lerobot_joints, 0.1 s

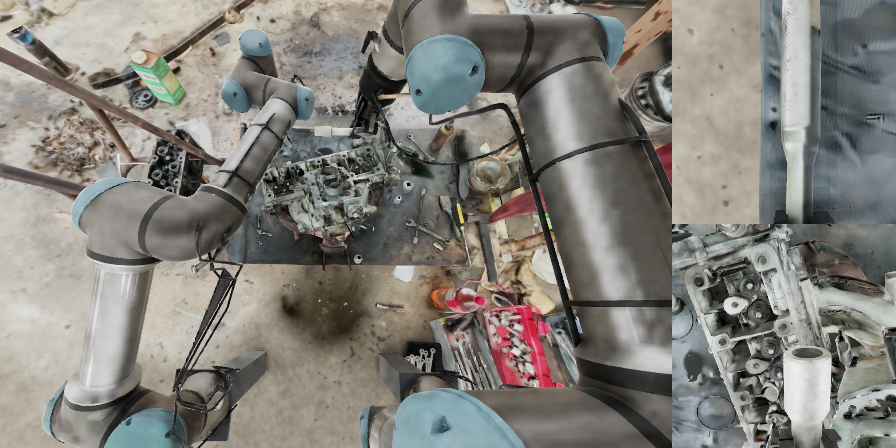R joints 92 -70 70 -90 -75 -87, 630 -81 323, 0 26 -97, -100 0 0, 16. L joints 72 -26 36 -99 -90 -108, 868 167 32, 0 0 -100, -100 0 0, 15. Camera 256 -36 792, 31 -1 -95, 2 -100 2
{"right_j1.pos": 92.2, "right_j2.pos": -70.4, "right_j3.pos": 69.7, "right_j4.pos": -90.0, "right_j5.pos": -75.3, "right_j6.pos": -87.5, "right_grip.pos": 18, "left_j1.pos": 72.2, "left_j2.pos": -26.1, "left_j3.pos": 35.5, "left_j4.pos": -99.2, "left_j5.pos": -90.0, "left_j6.pos": -107.6, "left_grip.pos": 17}

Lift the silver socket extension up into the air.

{"right_j1.pos": 92.2, "right_j2.pos": -70.4, "right_j3.pos": 69.7, "right_j4.pos": -90.0, "right_j5.pos": -75.3, "right_j6.pos": -87.5, "right_grip.pos": 0, "left_j1.pos": 72.2, "left_j2.pos": -25.6, "left_j3.pos": 36.3, "left_j4.pos": -100.5, "left_j5.pos": -90.0, "left_j6.pos": -107.5, "left_grip.pos": 0}
